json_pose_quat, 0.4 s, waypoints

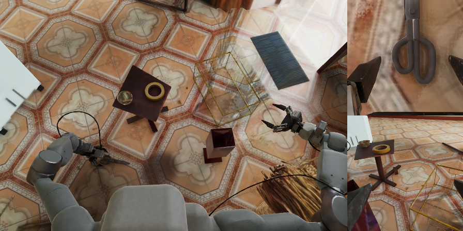R 498 -502 462, 62 74 -25, 77 -64 1, 101. L 408 345 21, -9 -41 -91, -98 22 0, 84. Camera 40 -46 1511, 40 -2 -92, -3 -100 1
{"right": {"position": [0.498, -0.502, 0.462], "rotation": [0.254, -0.715, -0.338, -0.556], "gripper": 0.101}, "left": {"position": [0.408, 0.345, 0.021], "rotation": [0.168, 0.610, -0.763, 0.137], "gripper": 0.084}}

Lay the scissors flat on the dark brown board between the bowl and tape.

{"right": {"position": [0.498, -0.503, 0.462]}, "left": {"position": [0.408, 0.343, 0.011], "gripper": 0.044}}
